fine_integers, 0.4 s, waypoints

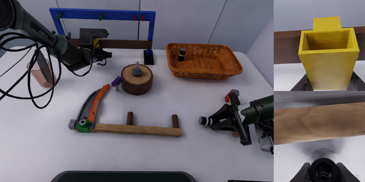R 214 -279 24, 13 61 -78, -98 21 0, 26. L 547 153 43, 87 0 -49, 0 -100 0, 36. Camera -19 -18 439, 65 -3 -76, 0 -100 3
21377,-27923,2362,-16135,19924,5571,2559,54717,15328,4308,27097,-9,15829,3574

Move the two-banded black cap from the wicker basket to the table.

21237,-27380,1964,-15973,19790,5878,0,54644,15363,4247,27206,163,15786,0
